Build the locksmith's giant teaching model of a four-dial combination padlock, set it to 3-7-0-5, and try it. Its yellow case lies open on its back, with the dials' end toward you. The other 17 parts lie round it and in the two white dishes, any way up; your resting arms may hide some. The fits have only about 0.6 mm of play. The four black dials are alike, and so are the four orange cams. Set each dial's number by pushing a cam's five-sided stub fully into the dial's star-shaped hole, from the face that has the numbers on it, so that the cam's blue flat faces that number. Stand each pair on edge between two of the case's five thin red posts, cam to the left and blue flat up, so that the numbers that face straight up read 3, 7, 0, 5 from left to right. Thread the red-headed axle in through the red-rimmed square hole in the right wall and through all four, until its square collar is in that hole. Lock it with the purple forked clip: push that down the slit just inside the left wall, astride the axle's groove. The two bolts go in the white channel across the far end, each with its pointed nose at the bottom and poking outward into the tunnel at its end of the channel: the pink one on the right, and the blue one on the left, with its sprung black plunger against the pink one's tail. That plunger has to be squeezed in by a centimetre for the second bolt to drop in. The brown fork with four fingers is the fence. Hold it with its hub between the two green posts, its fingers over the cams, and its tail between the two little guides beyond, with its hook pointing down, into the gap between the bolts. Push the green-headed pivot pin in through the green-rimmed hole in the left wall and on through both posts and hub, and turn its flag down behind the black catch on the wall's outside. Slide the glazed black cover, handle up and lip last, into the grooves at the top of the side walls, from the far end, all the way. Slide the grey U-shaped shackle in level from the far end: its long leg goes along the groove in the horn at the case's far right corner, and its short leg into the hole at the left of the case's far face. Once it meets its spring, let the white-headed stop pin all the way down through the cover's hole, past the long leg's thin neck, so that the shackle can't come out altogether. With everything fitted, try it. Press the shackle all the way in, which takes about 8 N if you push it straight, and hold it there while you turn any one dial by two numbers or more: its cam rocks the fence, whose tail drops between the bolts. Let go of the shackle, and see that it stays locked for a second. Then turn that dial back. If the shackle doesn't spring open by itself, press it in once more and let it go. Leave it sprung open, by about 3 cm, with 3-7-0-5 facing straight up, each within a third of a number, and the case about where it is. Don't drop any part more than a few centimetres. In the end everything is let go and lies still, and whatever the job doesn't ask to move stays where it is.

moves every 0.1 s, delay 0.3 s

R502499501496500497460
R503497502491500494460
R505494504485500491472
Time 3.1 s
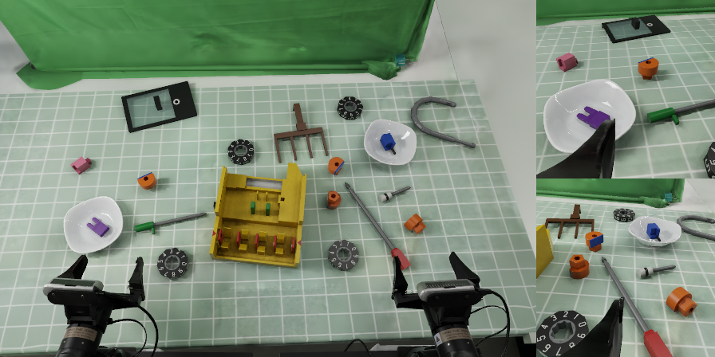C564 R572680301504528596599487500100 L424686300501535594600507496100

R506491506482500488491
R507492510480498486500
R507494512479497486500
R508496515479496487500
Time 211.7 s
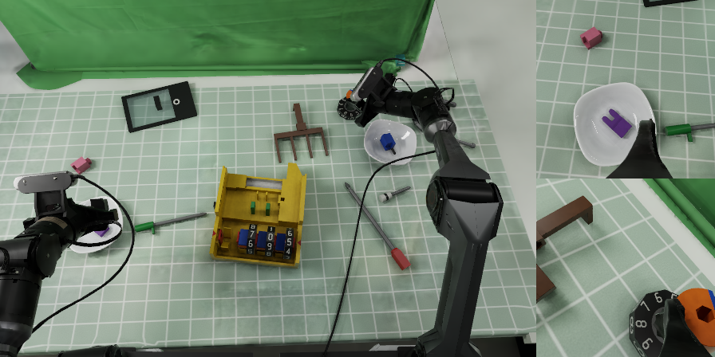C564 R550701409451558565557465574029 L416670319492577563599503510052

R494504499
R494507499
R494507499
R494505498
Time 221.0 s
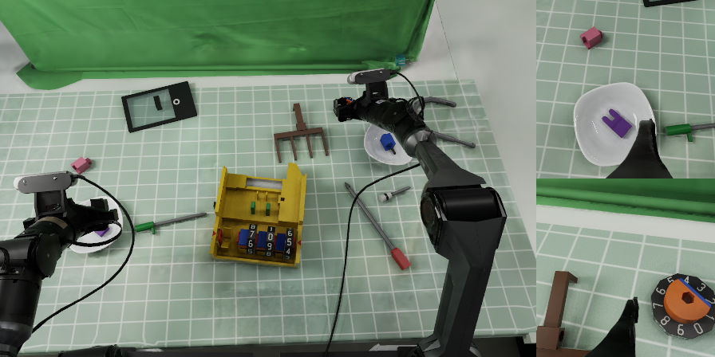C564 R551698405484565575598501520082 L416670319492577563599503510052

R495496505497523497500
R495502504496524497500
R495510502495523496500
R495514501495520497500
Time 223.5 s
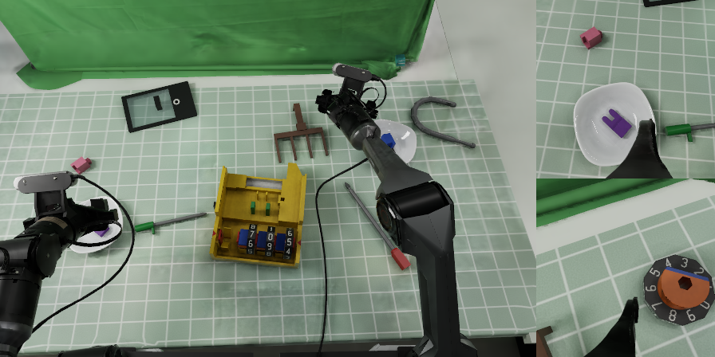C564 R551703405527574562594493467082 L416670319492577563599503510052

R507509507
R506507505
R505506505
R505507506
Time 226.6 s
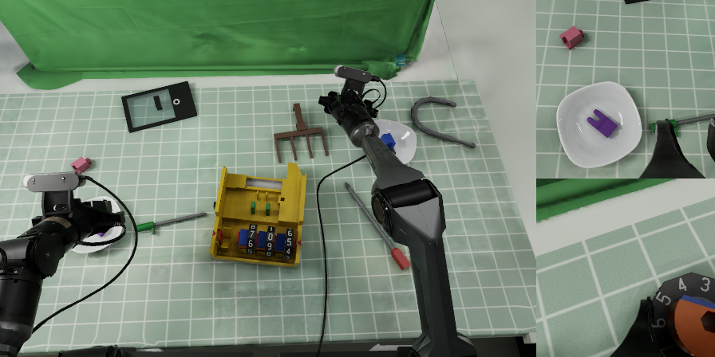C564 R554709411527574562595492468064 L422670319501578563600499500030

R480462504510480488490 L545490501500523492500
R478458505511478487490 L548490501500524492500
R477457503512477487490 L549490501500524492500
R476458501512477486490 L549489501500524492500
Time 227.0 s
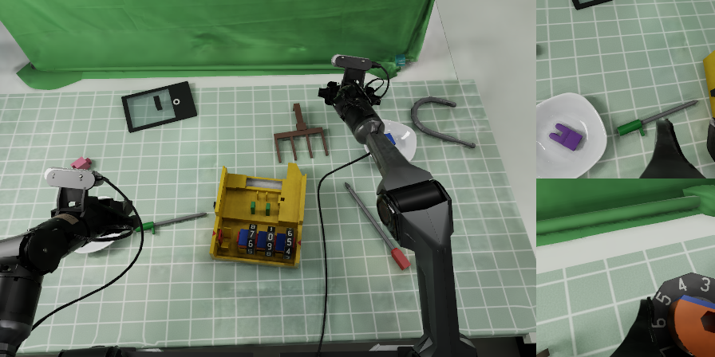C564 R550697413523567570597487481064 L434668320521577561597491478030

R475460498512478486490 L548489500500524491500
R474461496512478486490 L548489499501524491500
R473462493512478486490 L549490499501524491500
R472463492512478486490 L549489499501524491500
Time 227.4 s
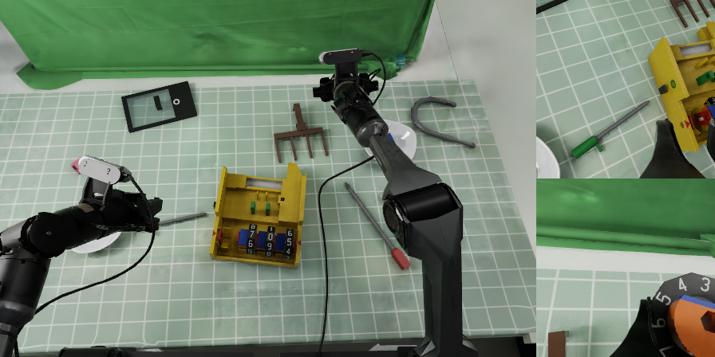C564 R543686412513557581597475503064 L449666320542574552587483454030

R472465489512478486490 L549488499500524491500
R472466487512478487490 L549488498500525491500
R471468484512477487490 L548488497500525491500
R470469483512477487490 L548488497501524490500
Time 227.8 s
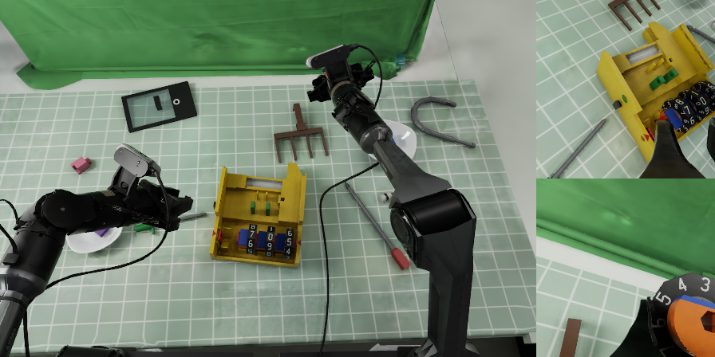C564 R535676409501548588589460521064 L464664321560570539571475434030

R470471480512478487490 L542489496500522491500
R469472478512478487490 L537490496500519492500
R470474475512478487490 L524492496500512495500
R470475474512478487490 L513493496501507497500
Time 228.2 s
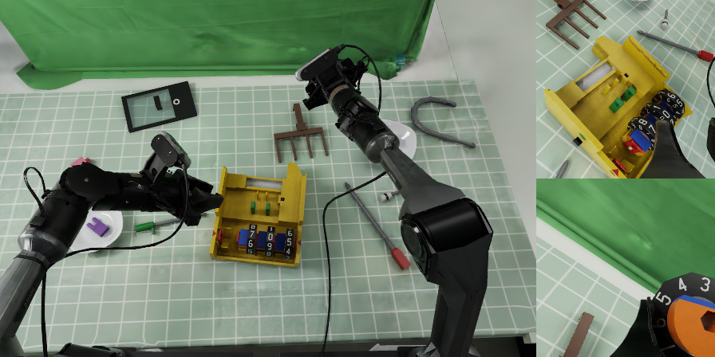C564 R527669403486540591576446536064 L479662322574563522550469419030

R470478471512478488490 L506494497500504498500
R470479468512478488490 L505495497500503499500
R470482465512478488490 L504496497
R471483464512478489490 L504496497
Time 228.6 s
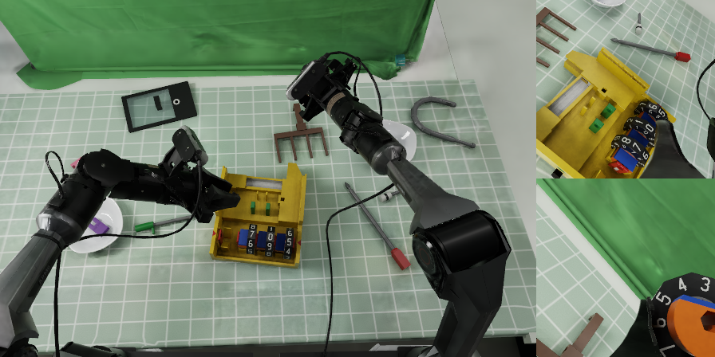C564 R520664395472535590561435544064 L484661322578561516543468415030

R472485462512478490490 L503497498
R472487460512478491490 L502498498
R479489472509484493490
R480491471509484494490
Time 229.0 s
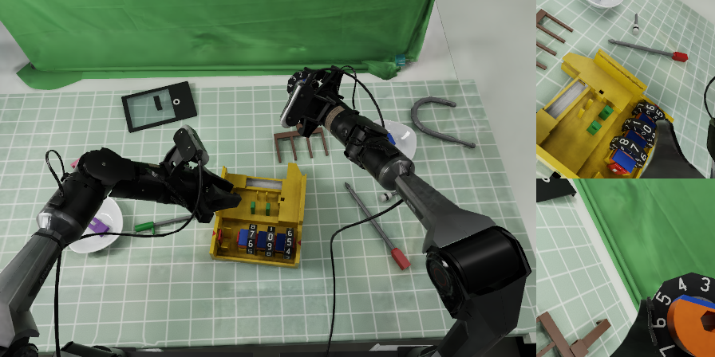C564 R511660382454530584538422549064 L485661321578561514541468415030

R480492467509483494490
R483493471508485495490
R482493468508484494490
R481495464509483494490
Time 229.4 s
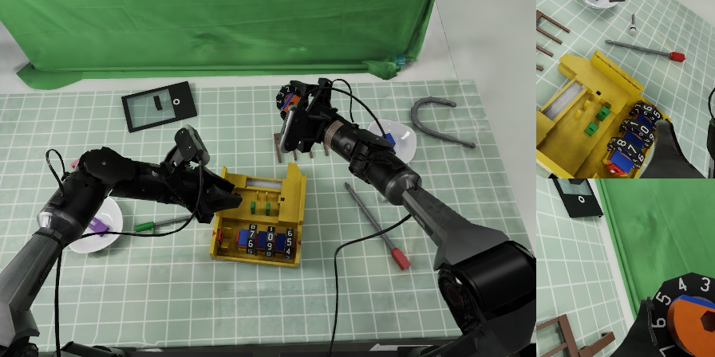C564 R506659371442528577523415548064 L485660321579560514540467414030

R484496468508485495490
R484497465508484495490
R484497461508483495490
R485497465507484496490
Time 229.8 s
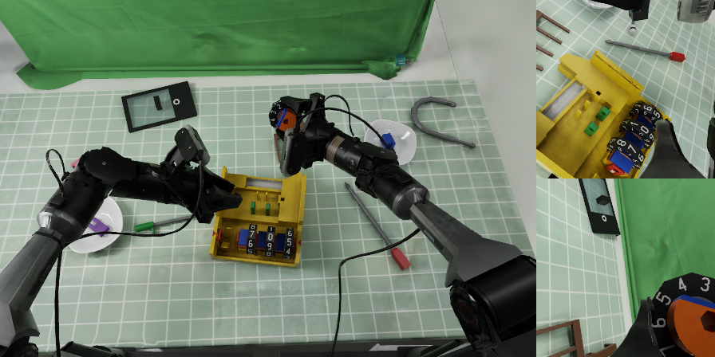C564 R501659361433527569508411544064 L485660321579560514540467414030

R486499463507484496490
R486501459508483496490
R488501461507484496490
R488502460507483496490
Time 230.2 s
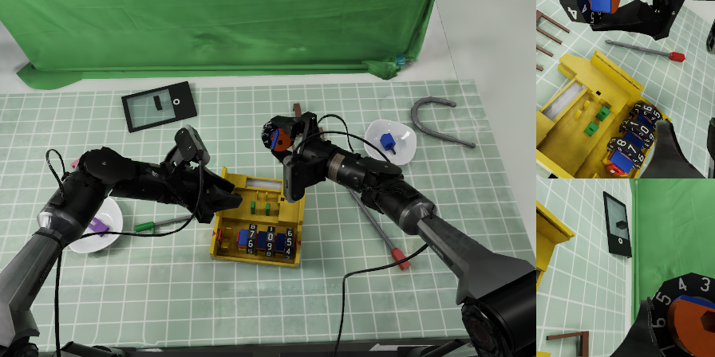C564 R498660349424527559497408539064 L485660321579560514540467414030

R490502462506484497490
R491503465505486498490
R492502470505488498490
R494500481503492499490
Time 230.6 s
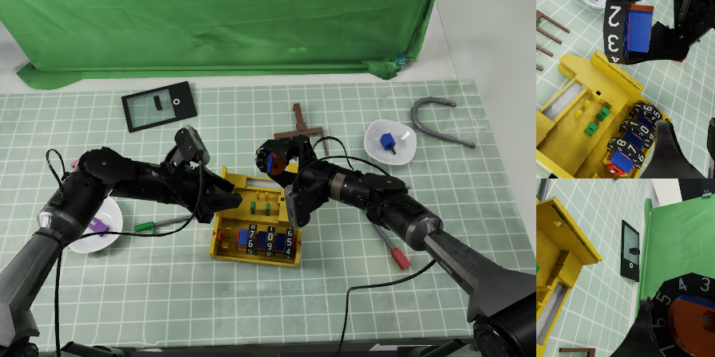C564 R496662336416528547486406532064 L485660321579560514540467414030

R495499484503493500490
R495499485502493500490
R495500484502493500490
R495499486502494500490
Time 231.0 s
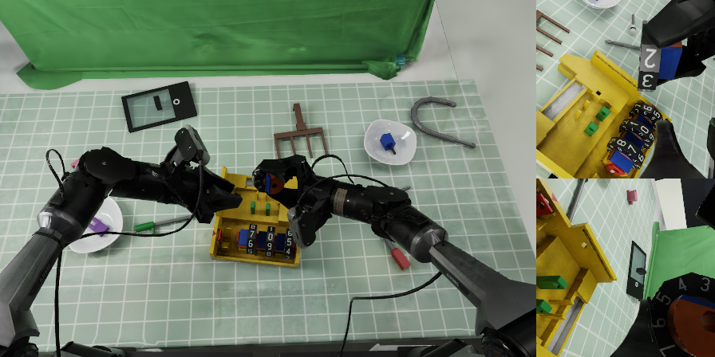C564 R495664329413529540481406528064 L485660321579560514540467414030

R495499487502495500490
R495499488502495500490
R495499488502495500490
R496499489502495501490
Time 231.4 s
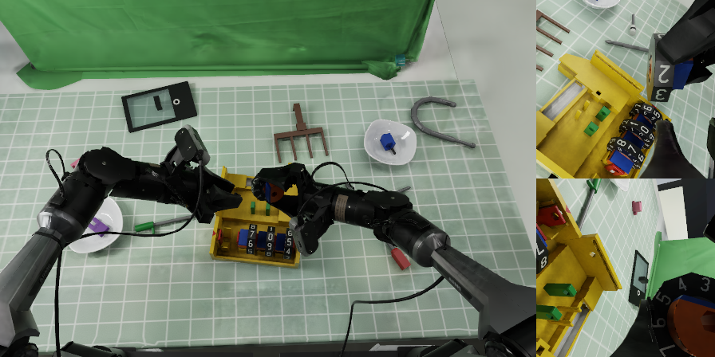C564 R495665325412530537479406526064 L485660321579560514540467414030

R496498491501496501490
R496497494501497501490
R496496497
R496496497
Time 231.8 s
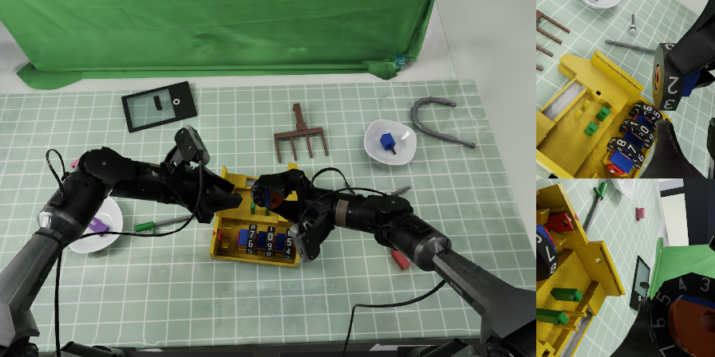C564 R495666322411530534477406524064 L485660321579560514540467414030

R496496497
R496496497
R497497498
R498497499
R499498500
R499498501
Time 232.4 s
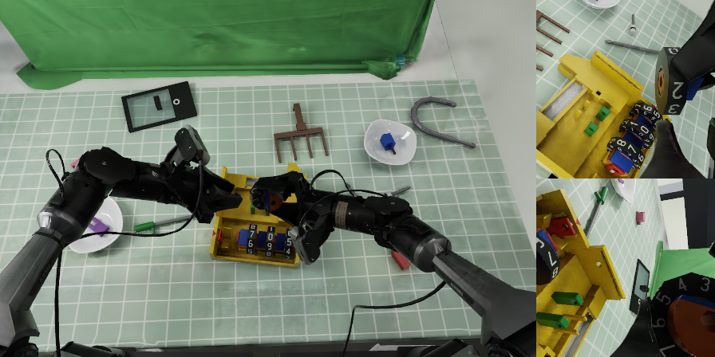C564 R494666321410529533477405523064 L485660321579560514540467414030

hold
hold
hold
hold
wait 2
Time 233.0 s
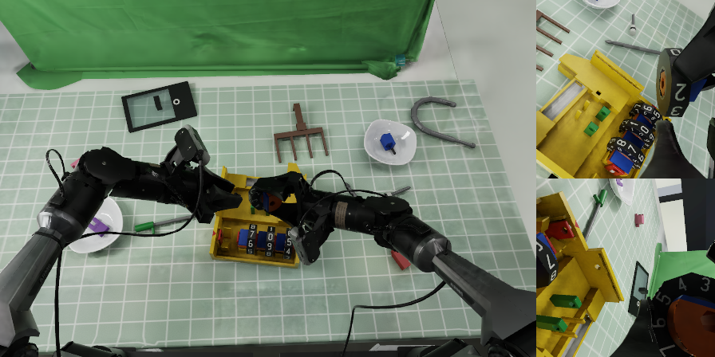C564 R494665321410529532478405523064 L485660321579560514540467414030

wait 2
L504503501
L508507502
L512510503
L513512505
L511512504
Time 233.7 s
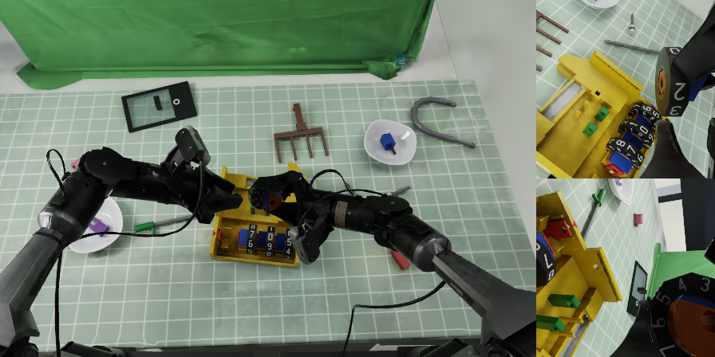C564 R494665321410529532478405523064 L486660320579560513539467414030

L509512503
L507511503
L507511503
L505510503
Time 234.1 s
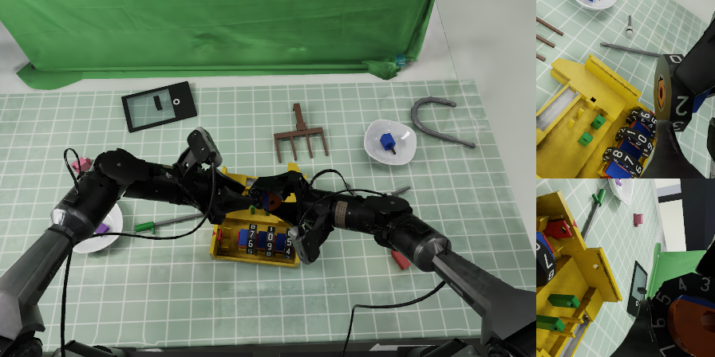C564 R494665321410529532478405523064 L490663321579560513539467414030

L505509502
L505509502
L503508502
L501507502
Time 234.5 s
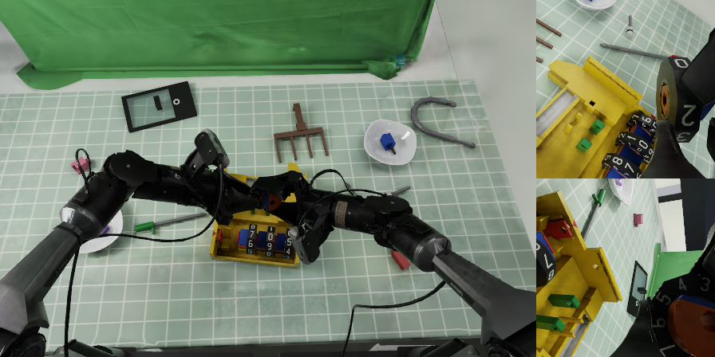C564 R494665321410529532478405523064 L493664321579560513539467414030

L500506502
L499506501
L499506501
L499504501
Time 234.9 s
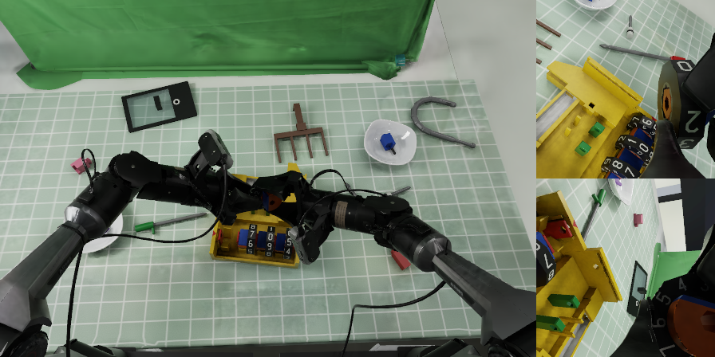C564 R494665321410529532478405523064 L494665321579560513539467414030

L500502501500500500469
L500501500500500500469
L500501500500500500484
L500501500500500500484
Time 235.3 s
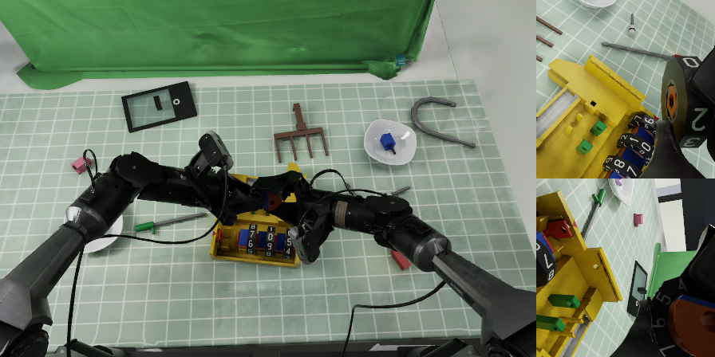C564 R494665321410529532478405523064 L493666322579560513540467414015

L500500500500500500484
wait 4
R500500500500500500514
R500500500500500500514
R500500500500500500512
hold
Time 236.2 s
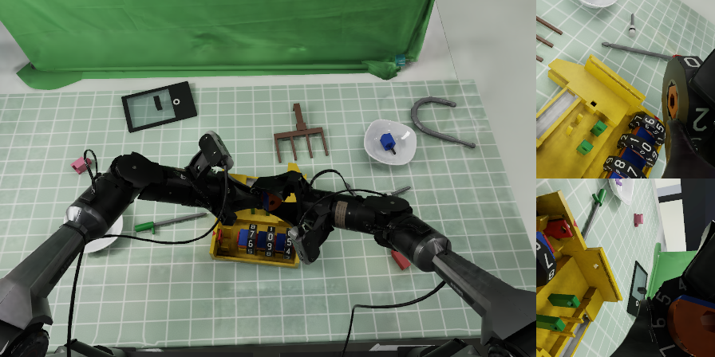C564 R494665321410529532478405522065 L493666322579560513540467414016

hold
hold
hold
R506499498
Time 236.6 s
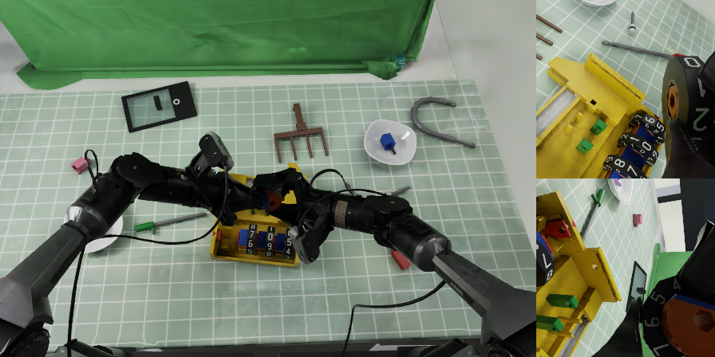C564 R494665321410529532478405522077 L493667322579560513540467414016

R511498497
R517495494
R520495492
R519496492
R514498493
R512499494
R511500494
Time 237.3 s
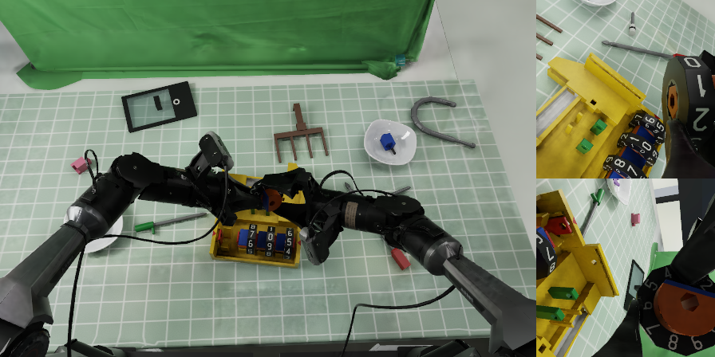C564 R499662320410528532478405521077 L493667322579560513540467414016

R511500494
R511500495
R511500495
R510500495
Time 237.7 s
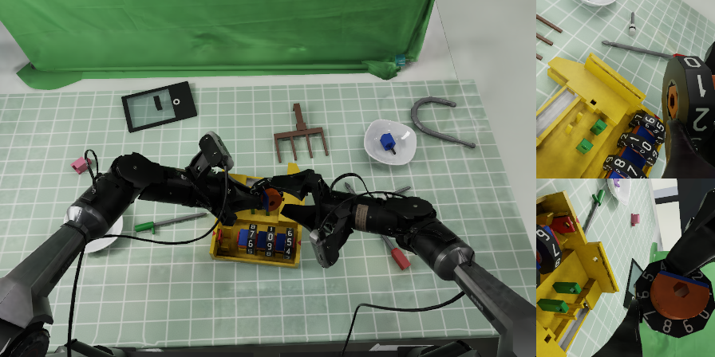C564 R501661319409528532478405521077 L493667322579560513540467414016

R508501496
R505502497
R503503498
R503503498
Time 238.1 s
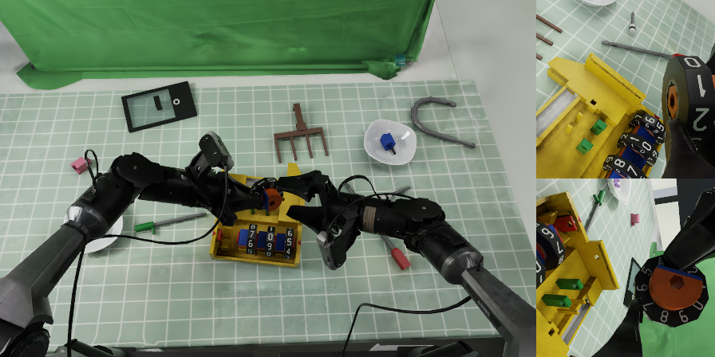C564 R504660317409528532478405521077 L493667322579560513540467414016

R503503498
R503503498
R502502499
R502501499
hold
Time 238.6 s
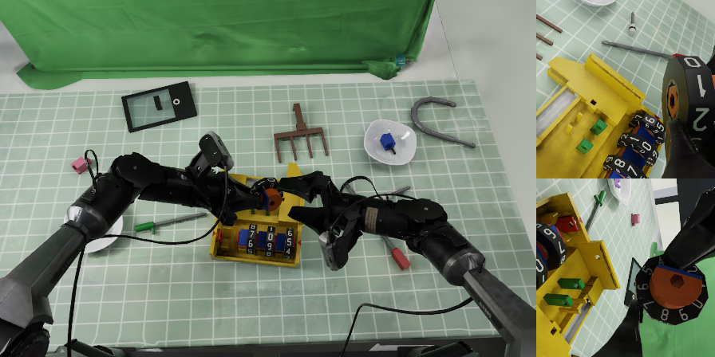C564 R504660317409528532478405522077 L493667322579560513540467414016

hold
hold
hold
R504496508500505501500 L497503495502504502490
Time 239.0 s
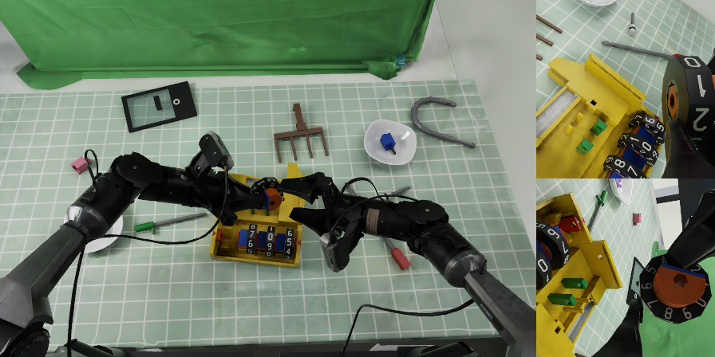C564 R505660317410528532478405522077 L493667322579560513540467414016

R509493517500510502500 L494506491505508505490
R516489527499517504500 L490510486508513508490
R522485535499522506500 L487514481510516511490
R527483538499525507500 L485517479510519512490
R529483537498525507500 L484520478509519513490
R532484535498525507500 L483522477508520514490
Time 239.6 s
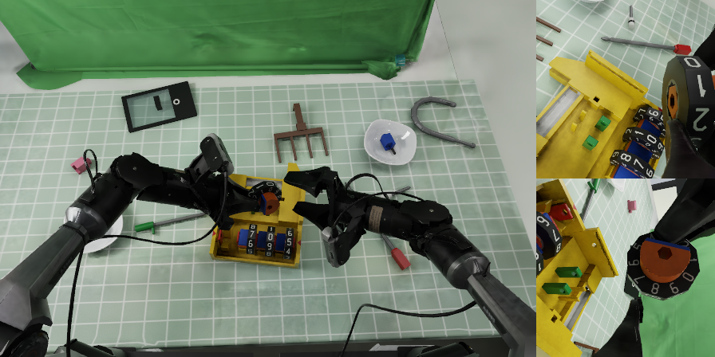C564 R508658323414526543484405525077 L491668320576564511533477408016

R534485533497525508500 L483523477507520515490
R536485531497525508500 L483524478506520515490
R538486528497525508500 L484525479506520515490
R539487525496525509500 L485525481505520515490
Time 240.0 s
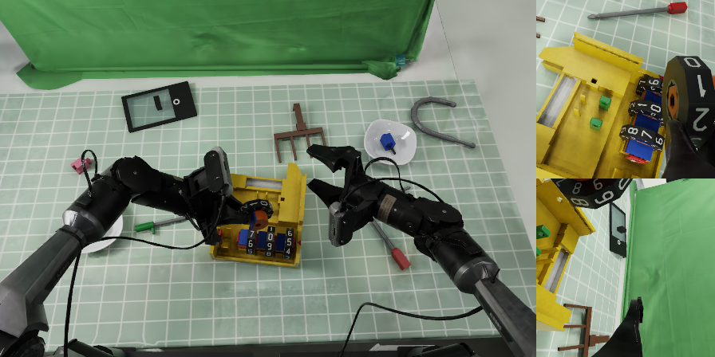C564 R517653334426522564498404530077 L487673315568574504515492402016

R540488523496524509500 L485526482505521515490
R541489520495524510500 L486526483504521515490
R542490517495524510500 L488526485504520515490
R542491514495523510500 L490525487503520516490
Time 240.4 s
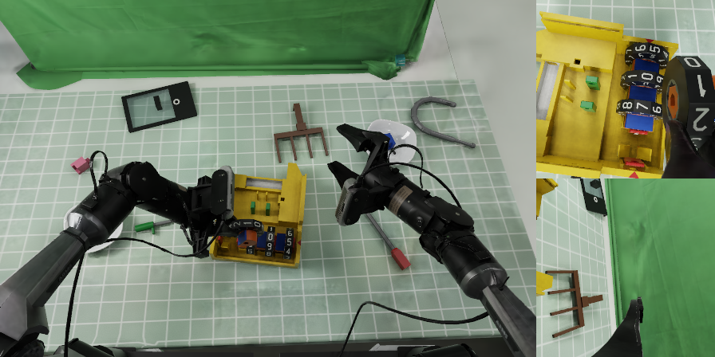C564 R529650343444519580514406532077 L482678311556583498495502400016

R542492512495523510500 L491524488503520516490
R542494509494522511500 L492521490504521515490
R542495506494522511500 L492519491504521515490
R540496503494522512500 L493516492505521514490
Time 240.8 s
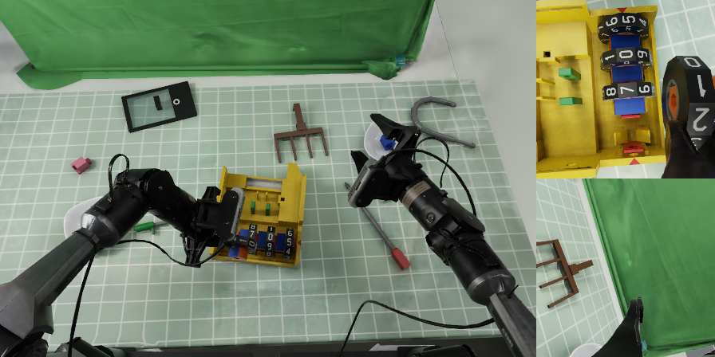C564 R541648347461519590529410532077 L480683307544590494475506403016

R539497501494522512500 L494515492505521514490
R538500498493521512500 L494512493505521514490
R537501496493520512500 L494511495506521514490
R534503493492519512500 L494508496506521514490
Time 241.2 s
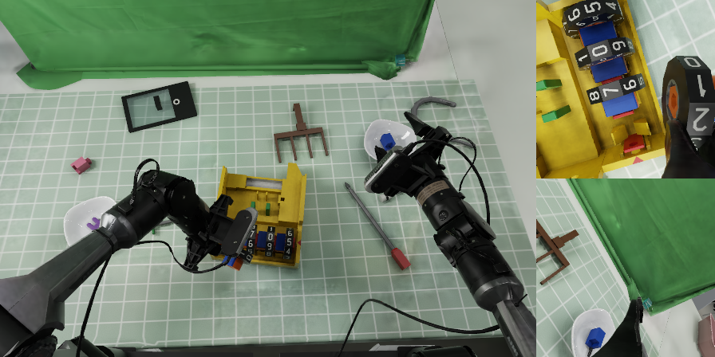C564 R556648349484524596550419529077 L479688305527596493450508413016

R532503491492519513500 L494507498507521513490
R529505489492519514500 L493505499508521513490
R527506487492519514500 L492504501508520513490
R524508485492518515500 L492502504509520512490
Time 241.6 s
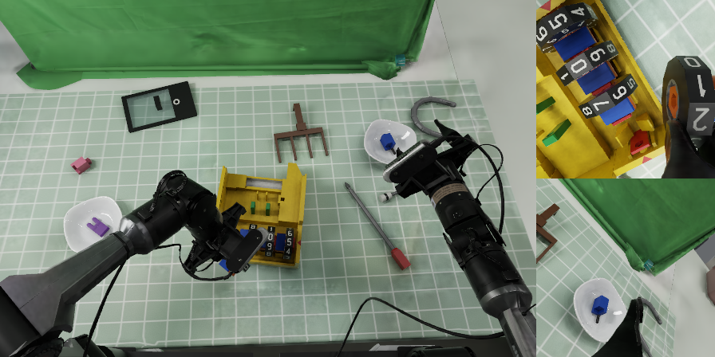C564 R566650347499531595564427524077 L480689304516599496433508426016

R523509483491517515500 L492501506510520512490
R519510481491517516500 L493501508511520511490
R515511480491516516500 L493500510512520511490
R512511479491515516500 L494500513513520509490
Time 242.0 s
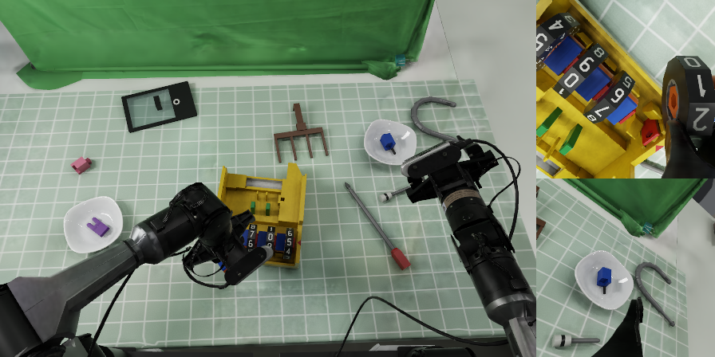C564 R575654343513541590578440516077 L480688305506600505418508443016

R509511478490514517500 L494500515514520508490
R504512477490513518500 L495501517515521507490
R501512476490512518500 L495502517515521507490
R499506484493508512500 L495503512510514506490
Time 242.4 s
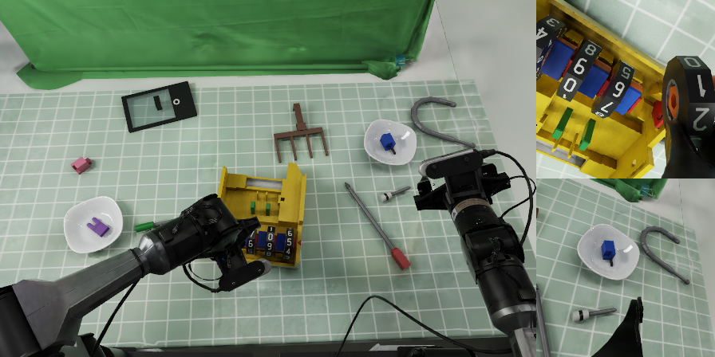C564 R582660335521555581591459504077 L479687308499598519406506466016

R497505486494506510500 L497503511509513505490
R496504487494506510500 L497504510508512504490
R495503487495506511500 L498504510509513504490
R496501491496504508500 L497504507507510503490
